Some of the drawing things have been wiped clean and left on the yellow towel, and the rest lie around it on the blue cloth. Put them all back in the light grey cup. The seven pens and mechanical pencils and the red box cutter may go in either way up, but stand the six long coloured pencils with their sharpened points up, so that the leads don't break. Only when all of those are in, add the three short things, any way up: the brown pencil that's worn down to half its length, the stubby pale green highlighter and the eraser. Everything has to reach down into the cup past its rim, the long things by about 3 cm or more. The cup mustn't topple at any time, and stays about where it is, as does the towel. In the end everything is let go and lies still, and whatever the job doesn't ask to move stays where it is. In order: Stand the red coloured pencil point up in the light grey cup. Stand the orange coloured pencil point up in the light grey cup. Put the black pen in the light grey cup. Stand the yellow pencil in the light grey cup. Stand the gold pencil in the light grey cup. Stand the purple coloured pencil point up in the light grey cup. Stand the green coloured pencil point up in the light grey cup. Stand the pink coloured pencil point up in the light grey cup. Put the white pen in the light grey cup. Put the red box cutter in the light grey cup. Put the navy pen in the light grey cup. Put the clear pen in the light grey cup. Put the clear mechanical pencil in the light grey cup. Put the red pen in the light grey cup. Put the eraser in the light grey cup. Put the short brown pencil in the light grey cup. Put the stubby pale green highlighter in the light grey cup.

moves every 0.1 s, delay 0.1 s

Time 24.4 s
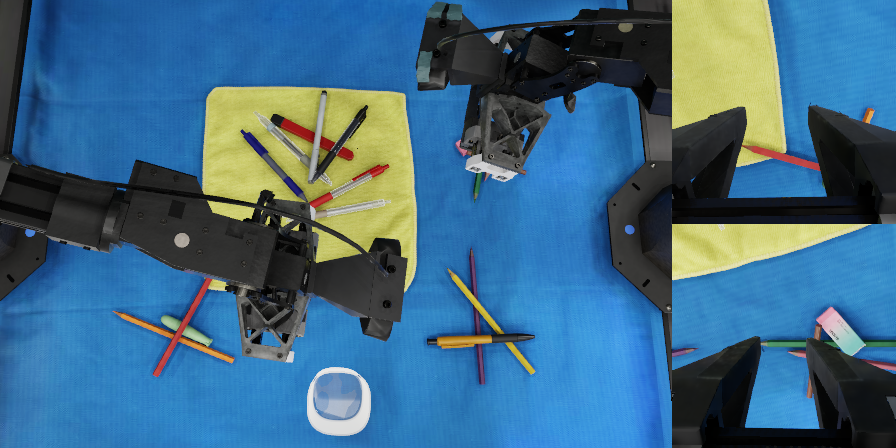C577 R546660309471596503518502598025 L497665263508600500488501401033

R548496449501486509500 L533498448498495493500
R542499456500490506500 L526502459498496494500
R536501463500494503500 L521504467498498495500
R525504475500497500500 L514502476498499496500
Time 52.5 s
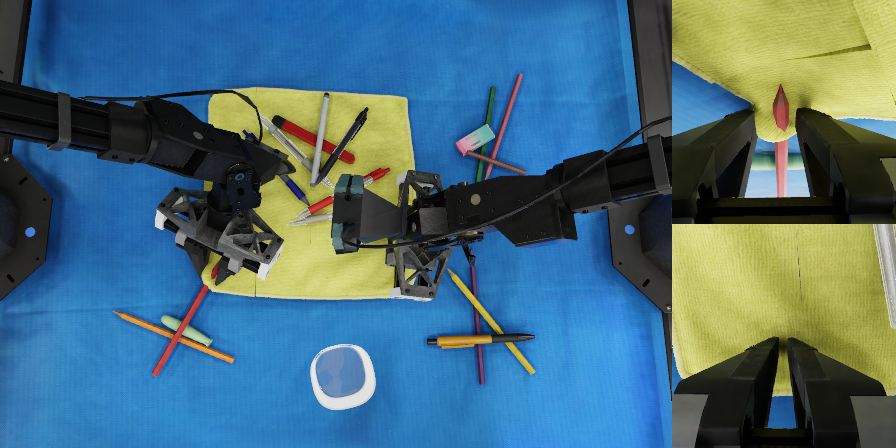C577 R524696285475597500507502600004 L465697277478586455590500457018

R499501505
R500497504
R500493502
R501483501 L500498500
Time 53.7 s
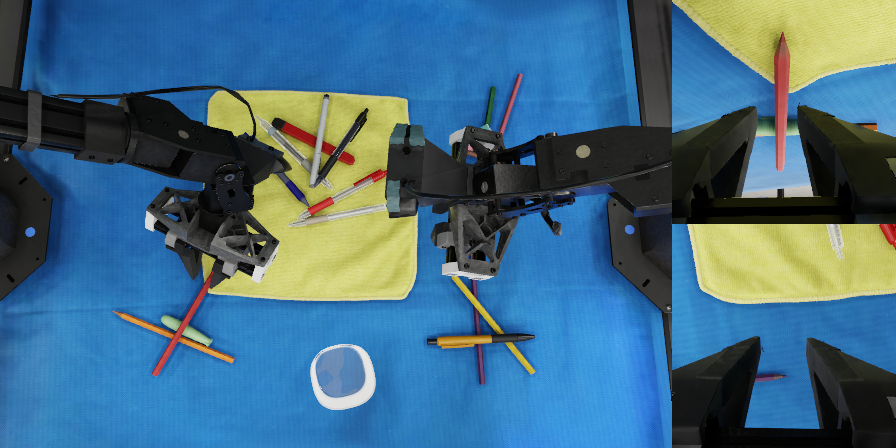C577 R539664288469595501509502600025 L463690274478587457590501457026

R568482502499499505500 L494496491
R560491501499499504500 L497497495
R550497500 L498497498
R534500499 L499496499
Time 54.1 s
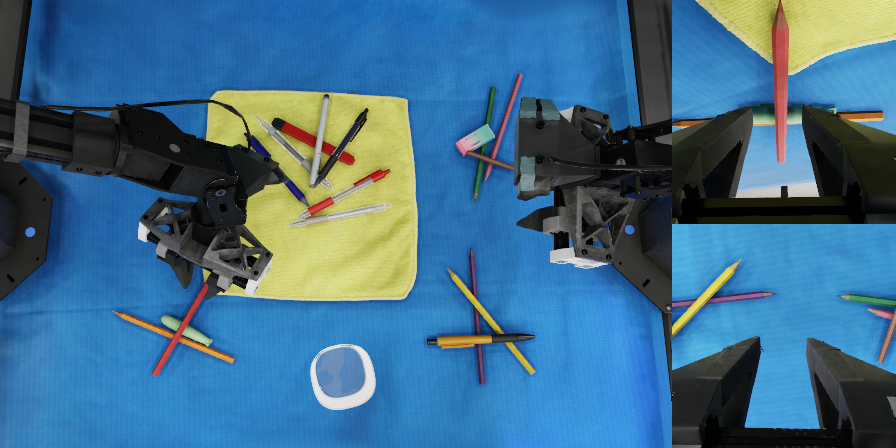C577 R560658290462592500508503600025 L462690272478588457590501456026

R523502499 L498496498
R512504498 L498496498
R505504498 L499496499
R502504497 L499497499
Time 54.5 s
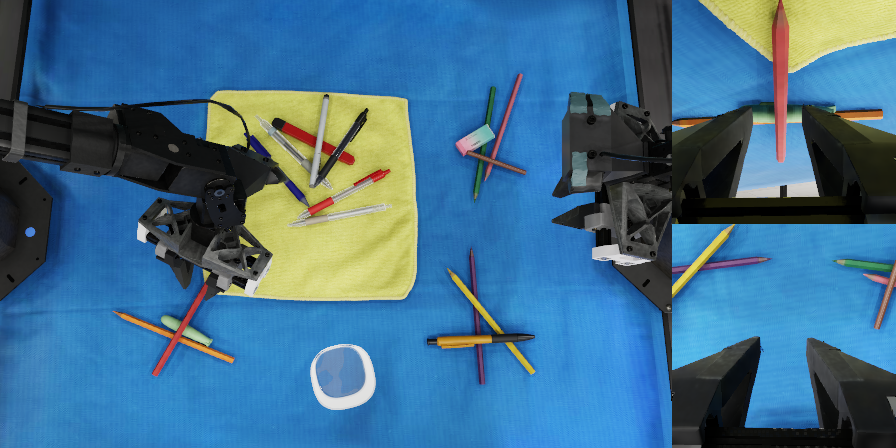C577 R565658290461592500508503600025 L462689272479588457590500456026

R501504497
R500504497
R500504497
R500503498
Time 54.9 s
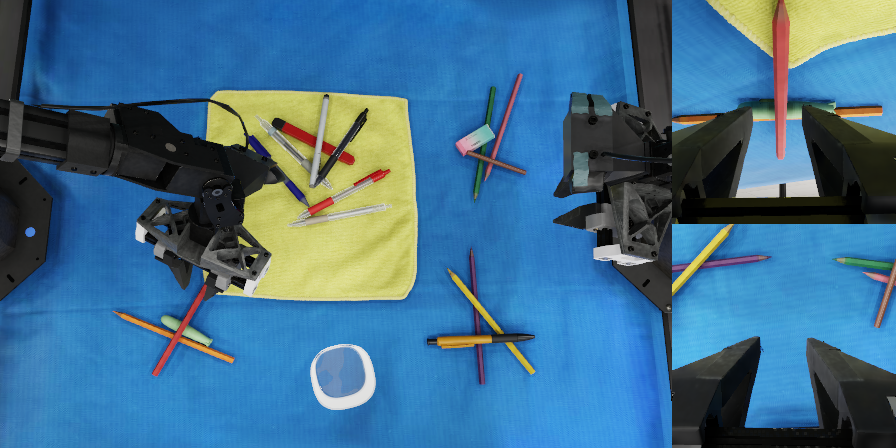C577 R565658290462592500508503600025 L462689272479588457590500457026

R500503498
R500502499
hold
hold
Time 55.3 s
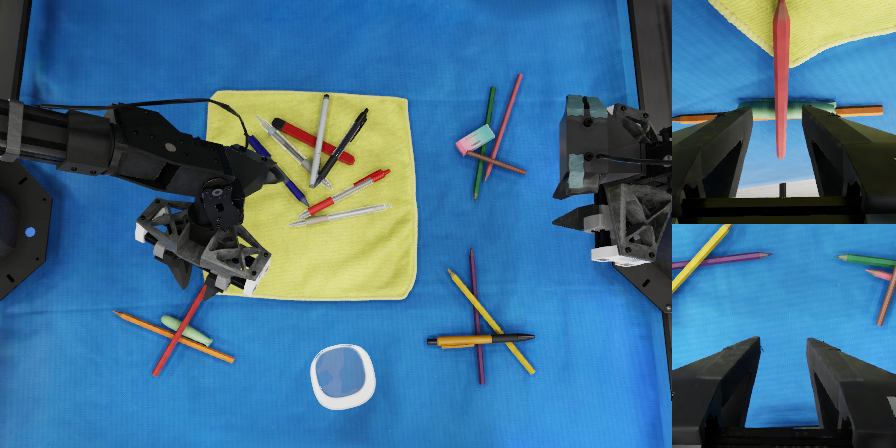C577 R566659290463593500508504600025 L462689271479588457590500456026

hold
L499502498
L499504496
L497508491
L496513488500501500500
L495516487
L494518488
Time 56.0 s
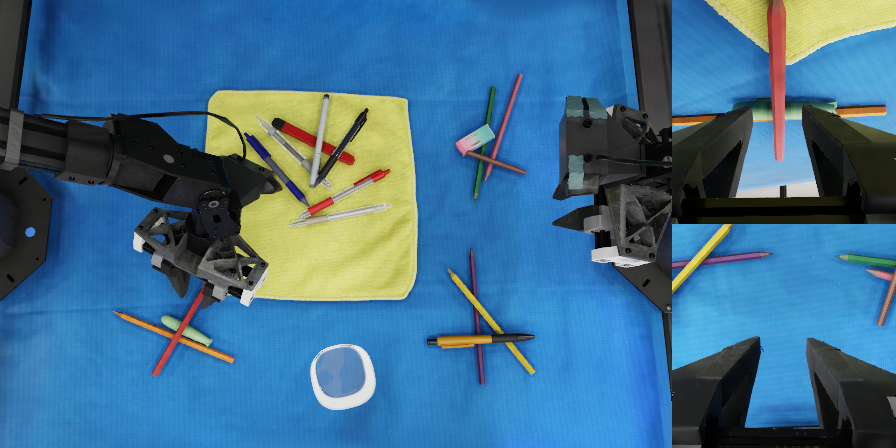C577 R565659290463593500508504600025 L461692268479588457590500456026

L495517492
L496516495
L498512498
L499509499
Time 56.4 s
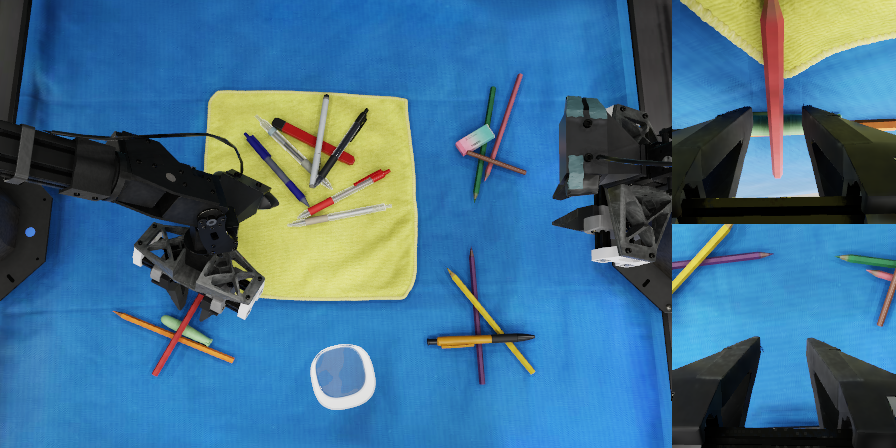C577 R565658290463593500508504600025 L460696266479588457590500456026

L499507500
L499505500
L498504500
L498504500
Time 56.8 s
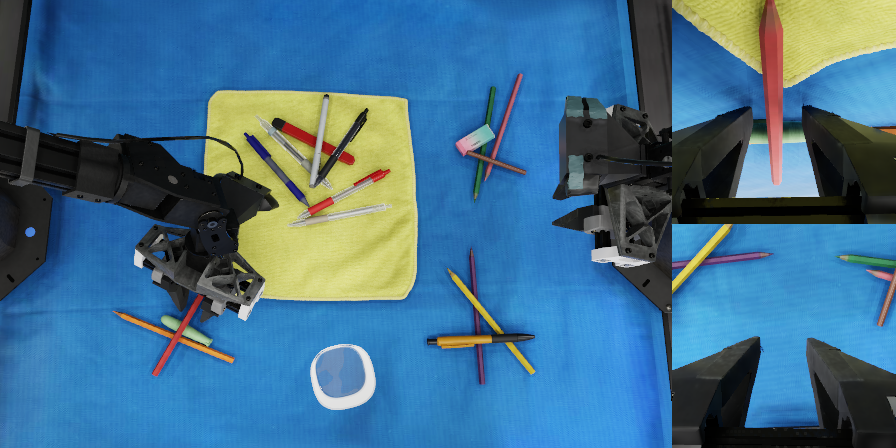C577 R565658290463593500508504600025 L460697265479588457590500456026

L499504500
L499503500
hold
hold
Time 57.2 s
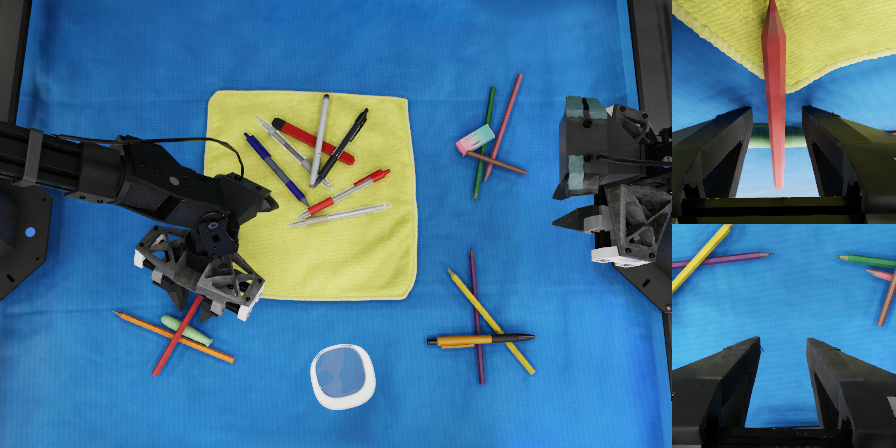C577 R565658290463593500508504600025 L459697265479588457590500456026

L500501500500500500474
L500500500500500500474
L500500500500500500486
hold
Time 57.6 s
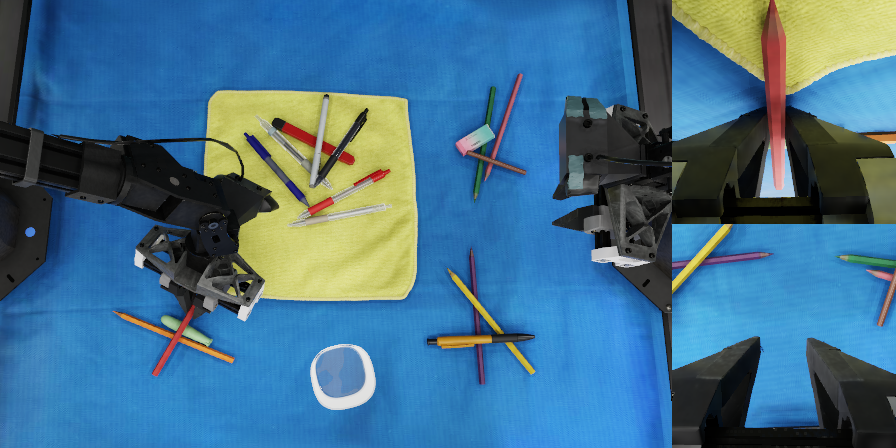C577 R565659290463593500508504600025 L459698265479588457590500456005

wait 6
L500494500
L500488500
L506471500499503498496
L512456499498505496496
L522446498490519486496
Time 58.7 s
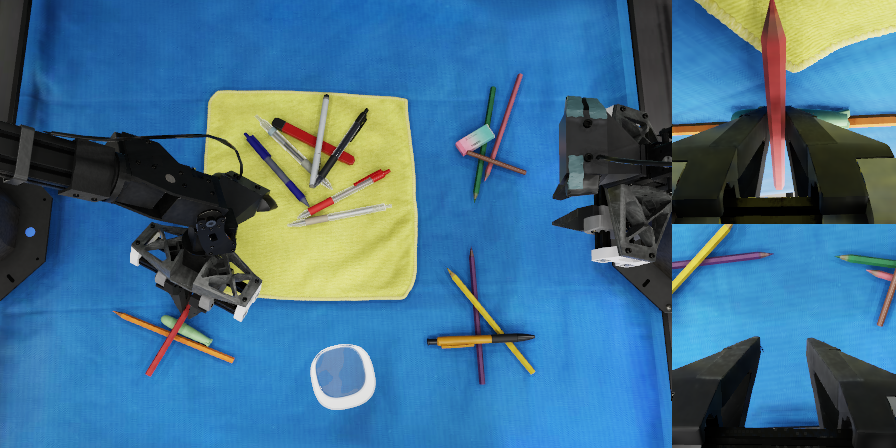C577 R565659290463593500508504600025 L459691265477587457588500453005

L529443497483532477496
L535446497479540470496
L539449499479540467496
L542453498479540464496
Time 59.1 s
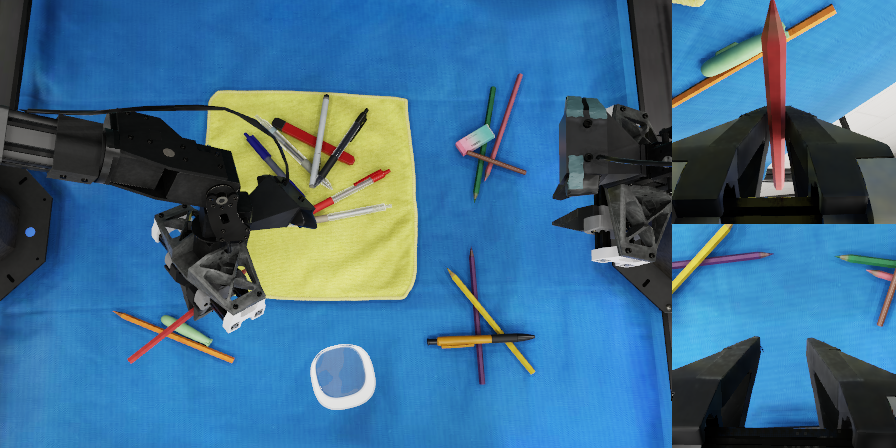C577 R565659290463593500508504600025 L468674263480583447551463423005

L543456497479540462496
L544461497480540462496
L545463497480540460496
L545466497481539458496
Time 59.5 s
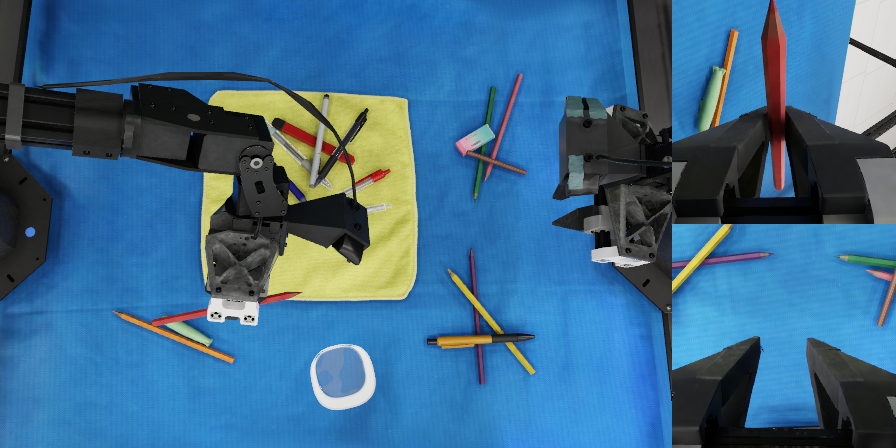C577 R565659290463593500508504600025 L482662261485576436483435426005

L544467497482538457496
L542470497482538455496
L541471497483538454496
L538474497483536453496
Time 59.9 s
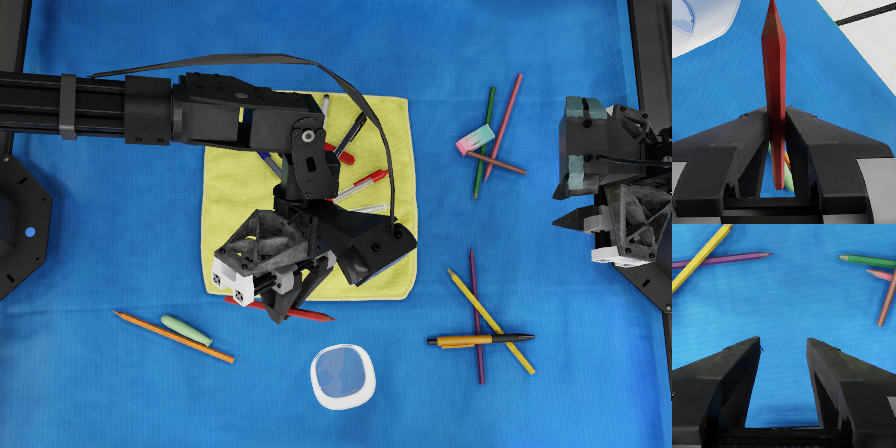C577 R565659290463593500508504600025 L494654258488568427421450466005

L535476497484535453496
L529479498486529459496
L524481498489523465496
L519484498492514477496
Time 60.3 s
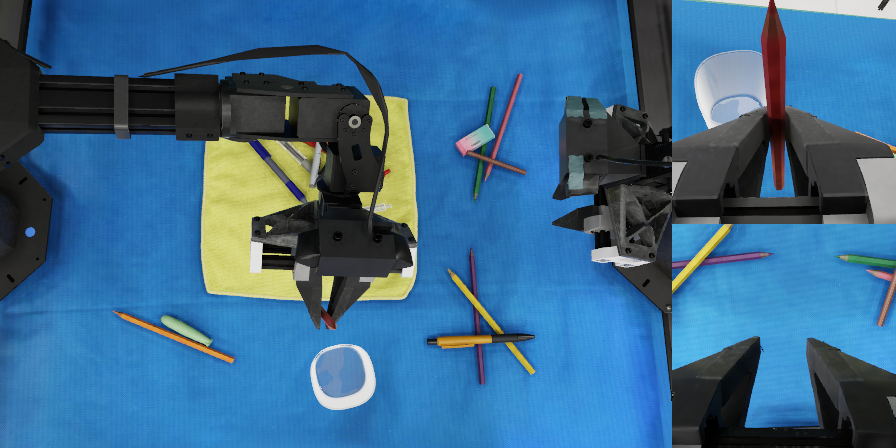C577 R565659290463593500508504600025 L503650256490561421401494508005

L516486496495507486496
L511488498497502493496
L507488499498500495496
L504488500499500497496
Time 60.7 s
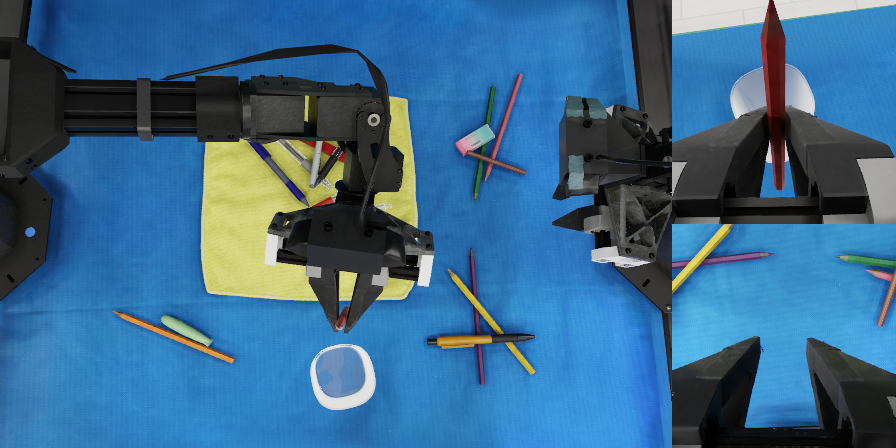C577 R565659290463593500508504600025 L506650256490559420401503514005

L504488500499500497496
L504489500499500497496
L503489500499500497496
L502491500
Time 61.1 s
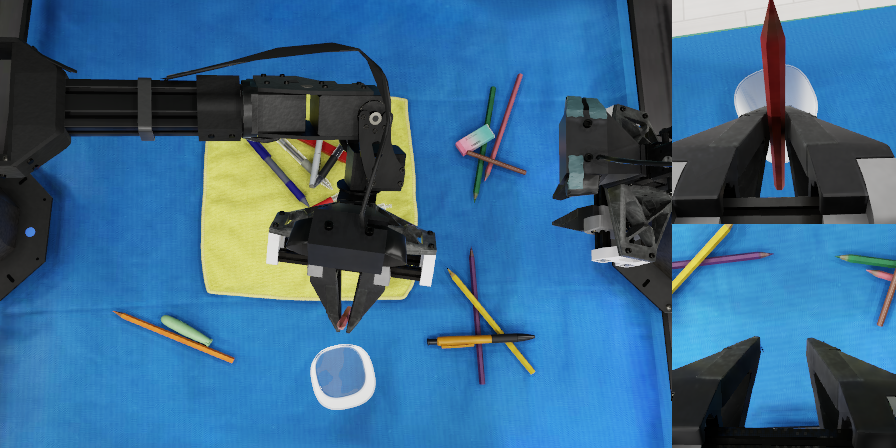C577 R565659290463593500508504600025 L507648256491559420401505515005

L502493500
L501495500
L500496500
L500497500
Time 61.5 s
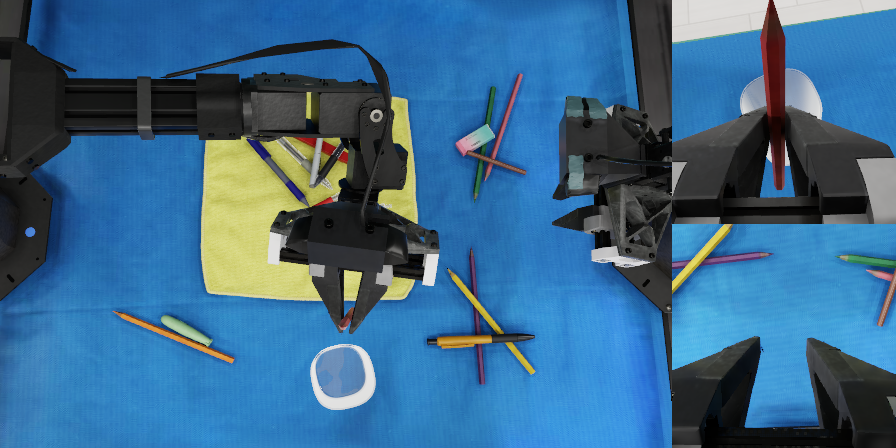C577 R565659290463593500508504600025 L507647256491559420401506515005

L500497500
L500498500
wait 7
L499499495
L498497490
L497496478
L495497467
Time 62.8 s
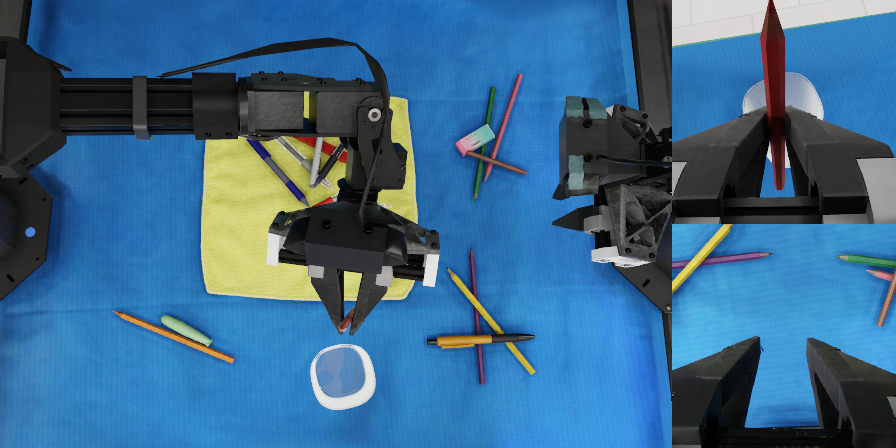C577 R565659290463593500508504600025 L507645254493559420401507514005

L493501461
L492505462
L494510471
L495513479
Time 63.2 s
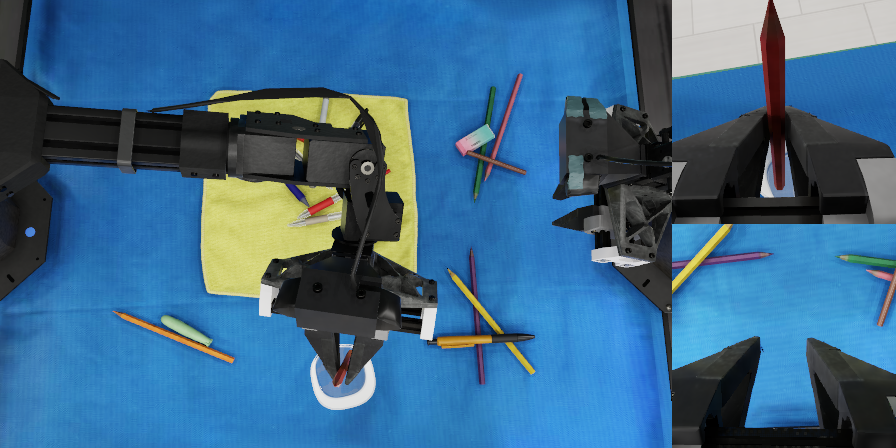C577 R565659290463593500508504600025 L506645241492559420401508515005

L497512489
L498511494
L498516497
L498521498
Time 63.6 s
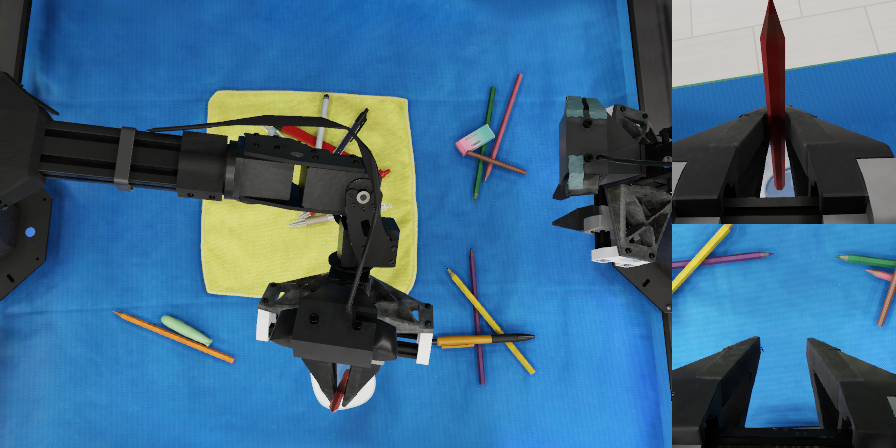C577 R565659290463593500508504600025 L505647239493559420401507514005

L496532496
L495540494
L495547494
L495551495500500503496
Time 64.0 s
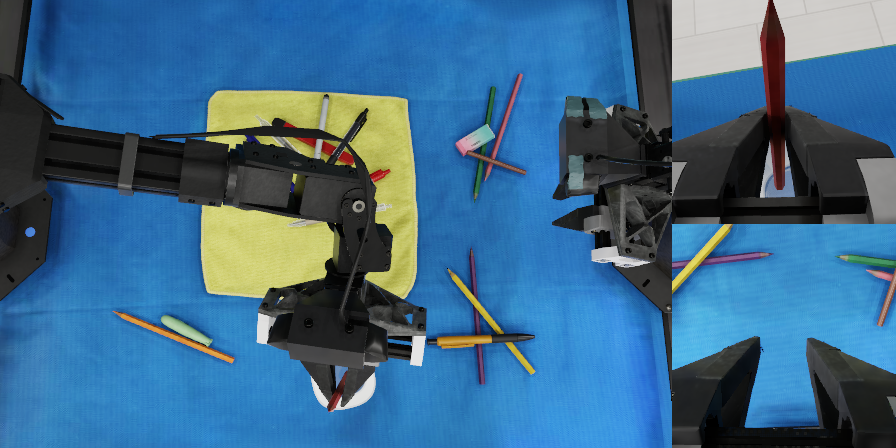C577 R565659290463593500508504600025 L505655238494559419401509514005

L496547497500499503496
L496543498500500504496
L496534498500500504496
L495528498501500504496
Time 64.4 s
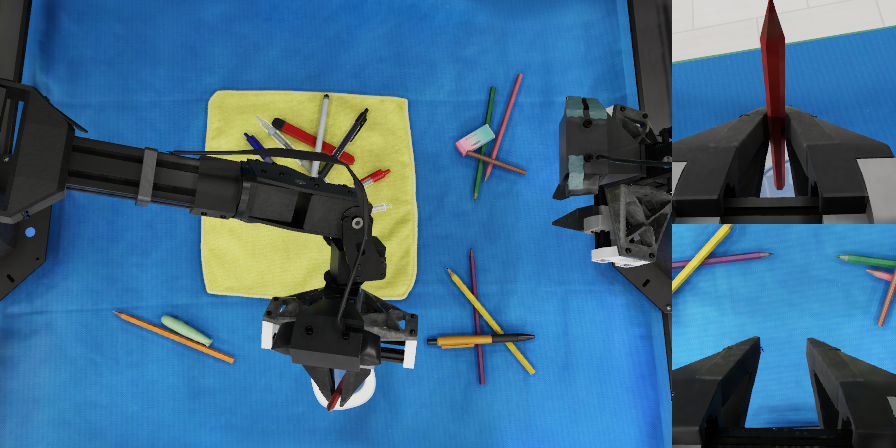C577 R565659290463593500508504600025 L505666237494559419401509514005

L495520498501500503496
L495517498500501503496
L495514499
L495515499500501503496
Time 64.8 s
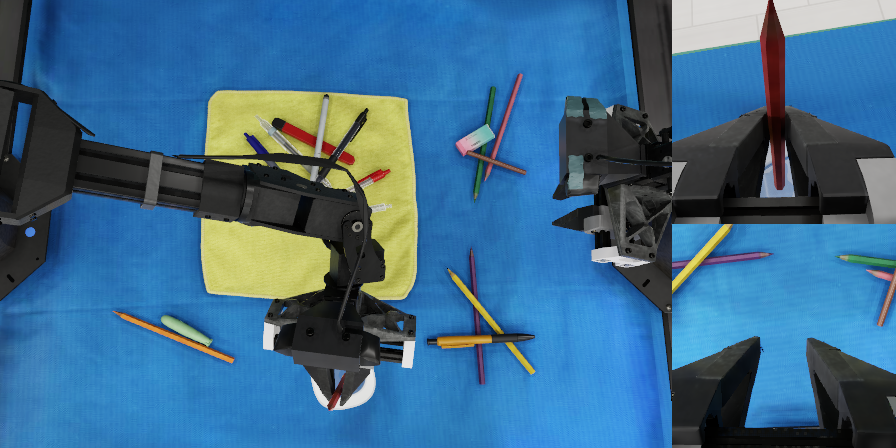C577 R565659290463593500508504600025 L505668237495559419401509513005

L495513499500501503496
L496513499500501503496
L496510499
L497506499
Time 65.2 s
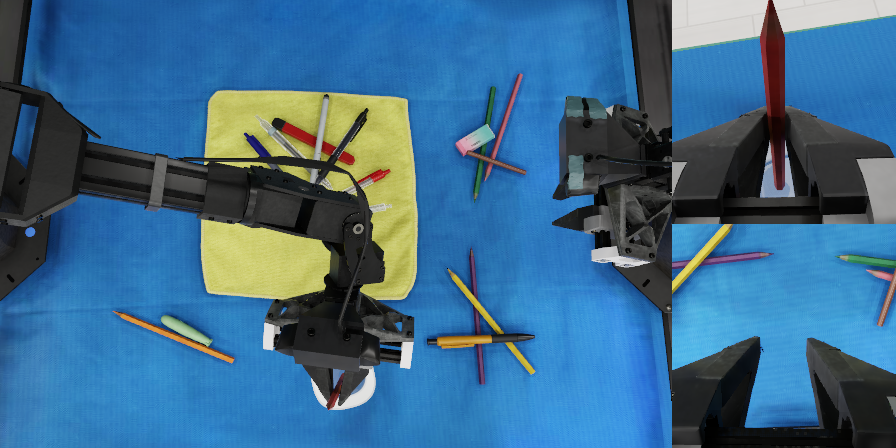C577 R565659290463593500508504600025 L505670237493558419401507514005

L498503499
L499502499
hold
hold
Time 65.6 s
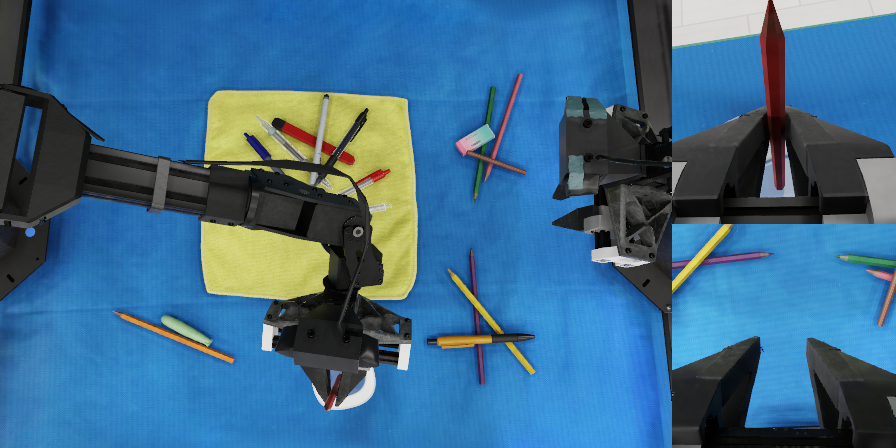C577 R565659290463593500508504600025 L504671237492558419401506514005

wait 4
L500499500500500500514
L500499500500500500511
L500499500500500500508
hold
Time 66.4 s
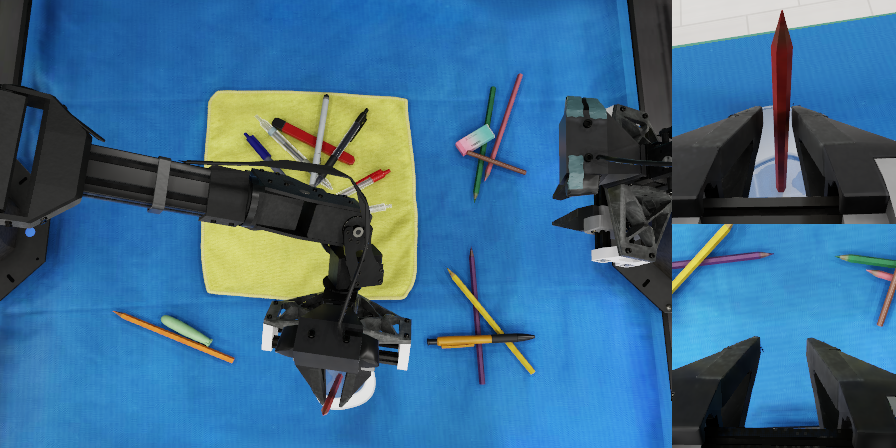C577 R565659290463593500508504600025 L504671237492558419401506514015

hold
hold
L502494506
L503490511
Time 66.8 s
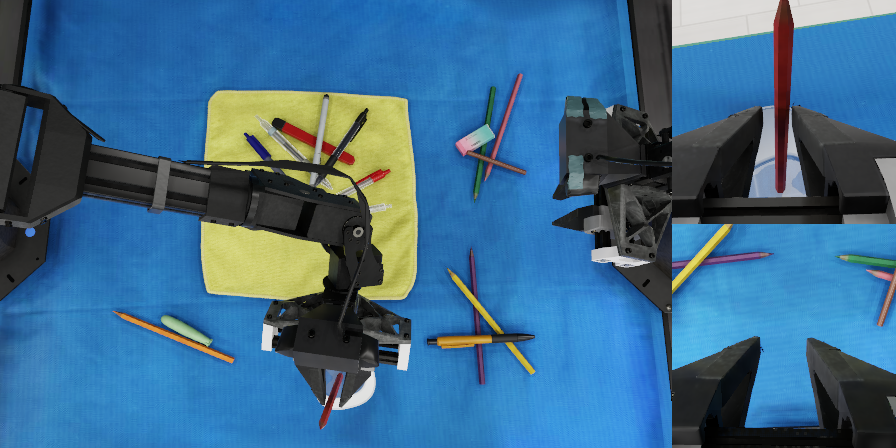C577 R565659290463593500508504600025 L504671237491558419401506515015

L492485521509507492500
L482481532518513484500
L468482534524521478511
L458490530526525476511
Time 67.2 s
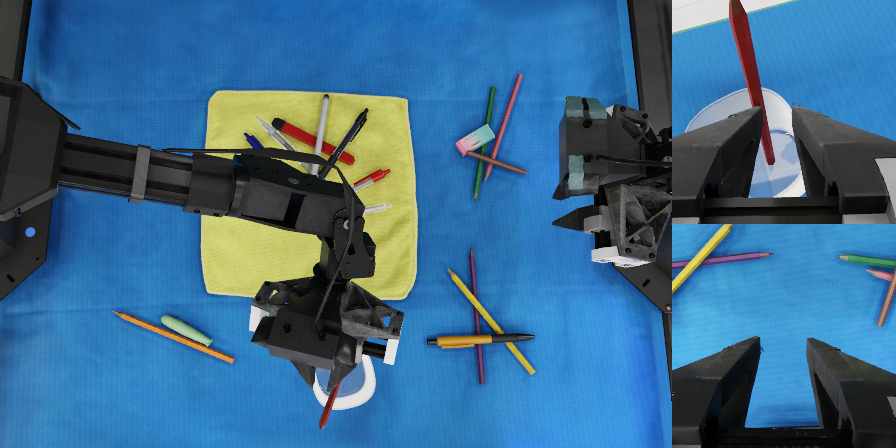C577 R565659290463593500508504600025 L497667245489572431406515531019

L451499525525528476507
L446503519523530476500
L443508517521531477500
L443512518520531478500
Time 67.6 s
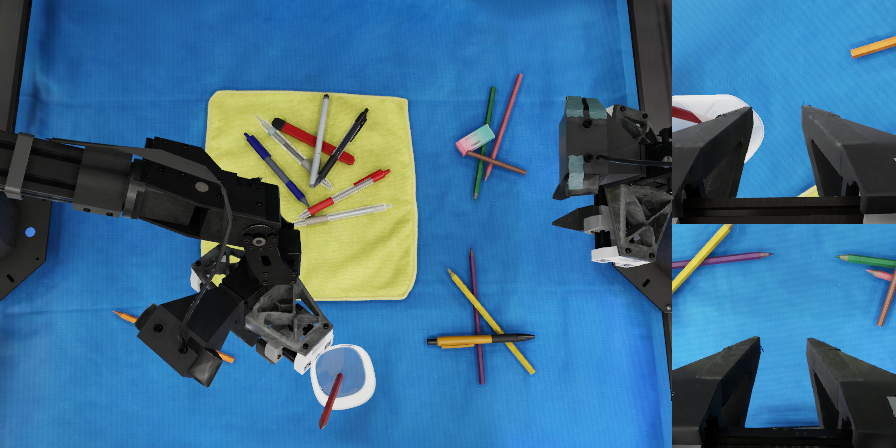C577 R565659290463593500508504600025 L479668252493590457430526567025

L444517517519532479500
L444519516519533479500
L446522516518536479500
L447525515517538479500
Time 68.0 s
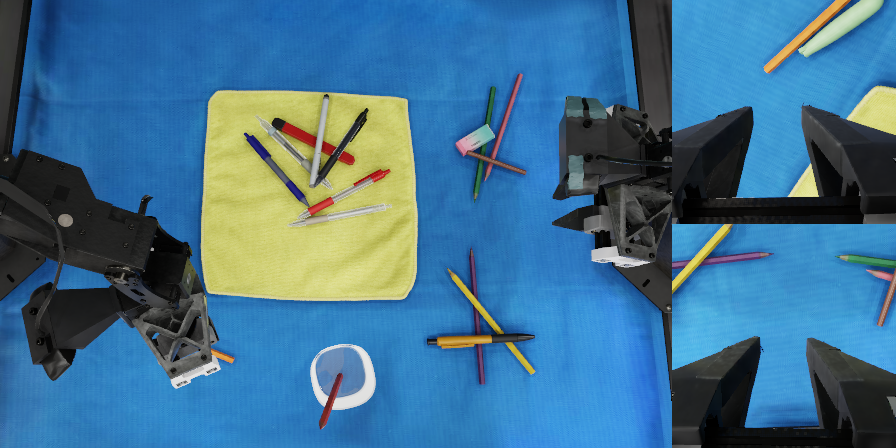C577 R565659290463593500508504600025 L459673256506597478471522593025

L452528514516539479500
L455531513516541480500
L464531511513535484500
L471531509511528488500
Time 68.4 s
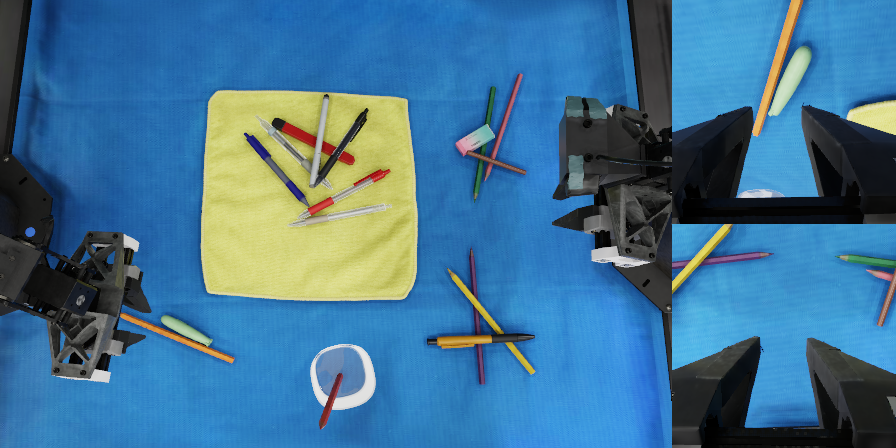C577 R565659290463593500508504600025 L443681260523597488520507598025

L482526508507517493500
L489521506505510497500
L494514505503505499500
L497510504503503500500
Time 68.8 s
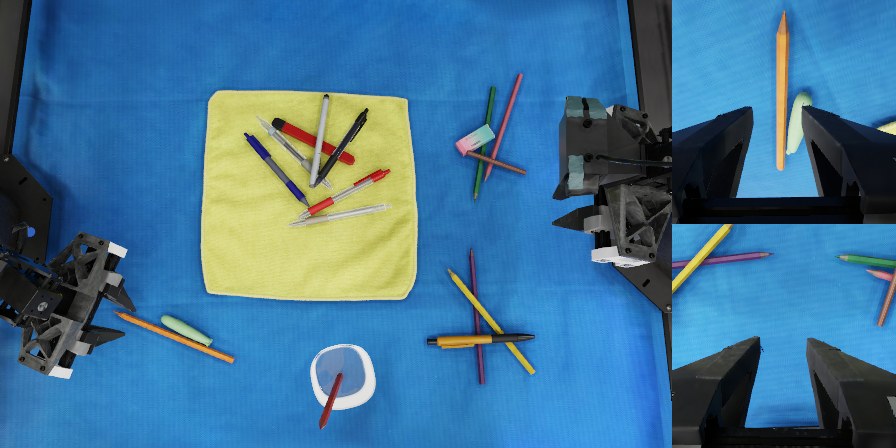C577 R565659290463593500508504600025 L439687261528595489534501594025

L498507503502502501500
L498506503502501501500
L498507503502501501500
L498506503502501501500
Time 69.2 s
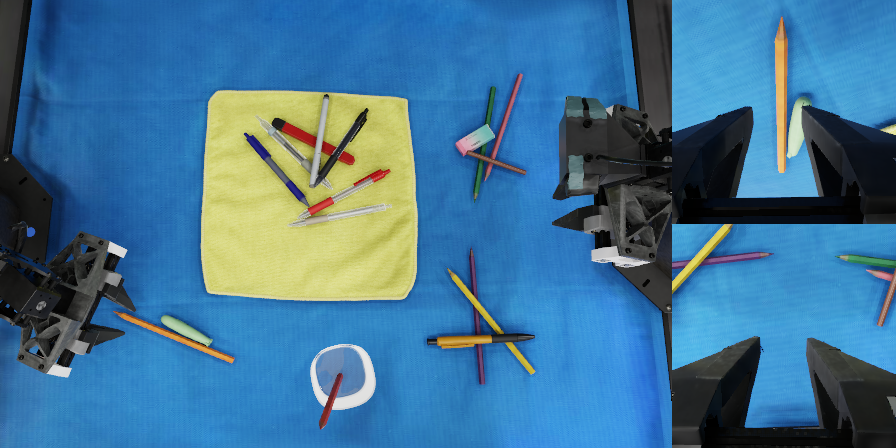C577 R565659290463593500508504600025 L439687262529595489535500594025

L499505502
L499504502
L500502501
hold
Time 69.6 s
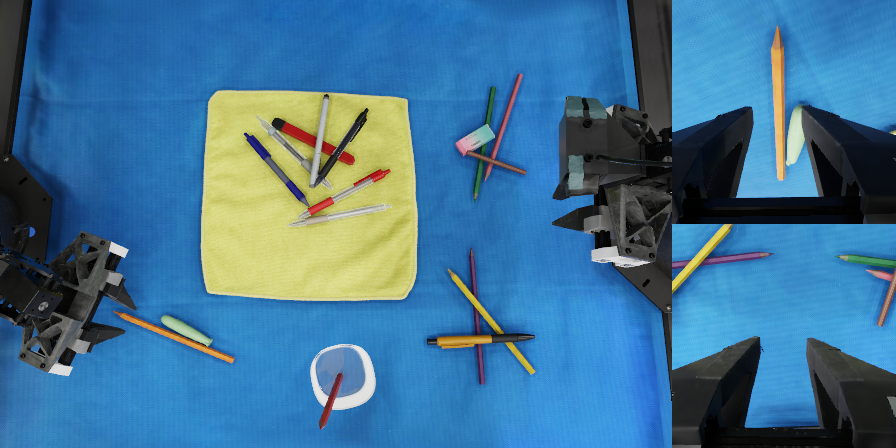C577 R565659290463593500508504600025 L438688262528596490536499593025

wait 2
L503506499
L505511497
L507517497
L507520497
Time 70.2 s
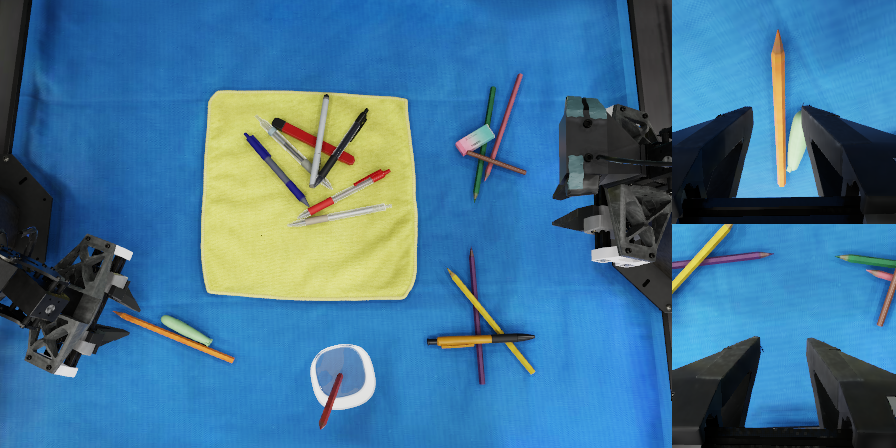C577 R565659290463593500508504600025 L440692261528596490536499593025

L507518498
L505515499
L502510501
L501507501
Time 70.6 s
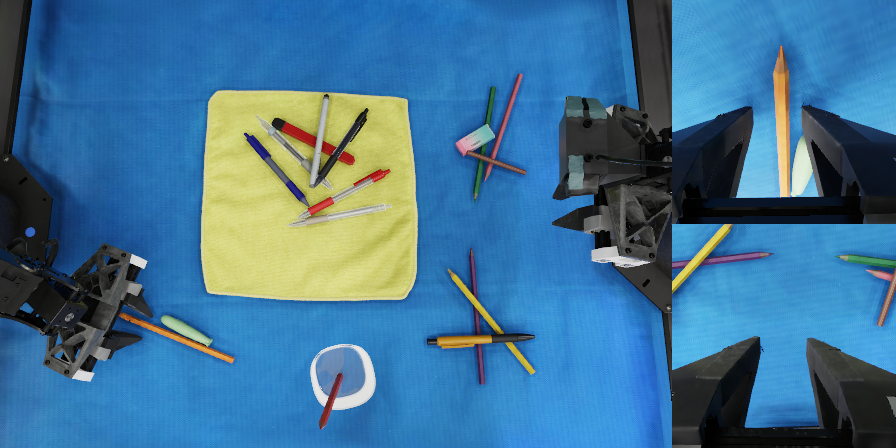C577 R565659290463593500508504600025 L441698260527596490536499593025

L501503502
L500502502
L499502503
L499502503
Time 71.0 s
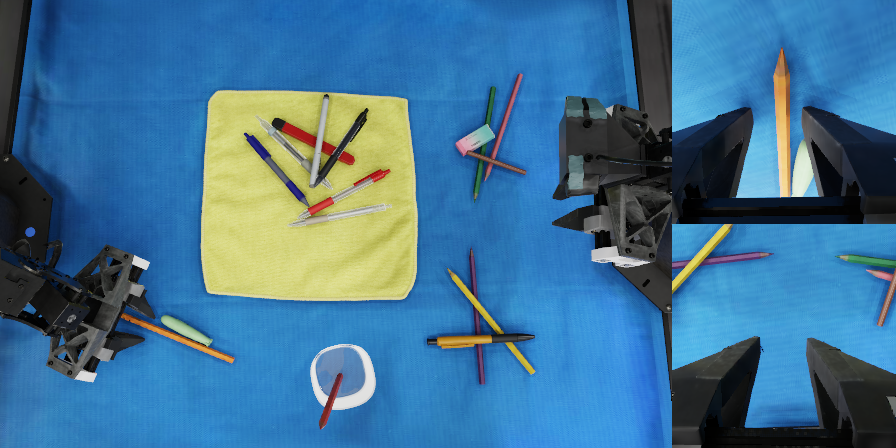C577 R565659290463593500508504600025 L442698260528595490536499593025

L499502503
L499502503
L499502503
L499502503
L499502503
L499502503
L499502503501499501474
L499502503501499501474
L500500500500500500500
L500500500500500500508
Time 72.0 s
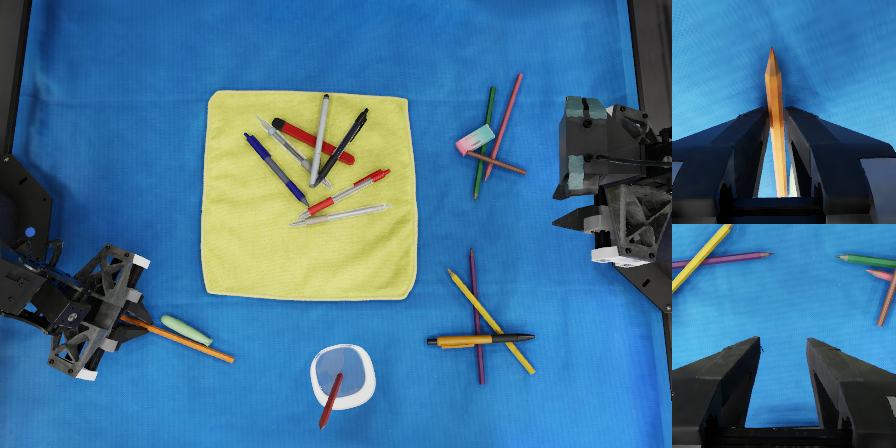C577 R565659290463593500508504600025 L442698260528595490536499593007

L500500500500500500508
L500500500500500500506
hold
hold
